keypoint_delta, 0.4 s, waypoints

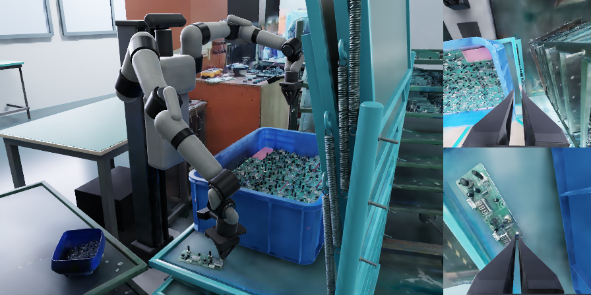R 4 640 862, -9 99 13, 76 -1 65, 5. L 299 353 1542, 3 100 2, 62 -4 78, 14. Camera 666, 0 34 94, 100 0 0

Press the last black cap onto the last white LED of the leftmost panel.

R500504500502501504495501498 L500500500
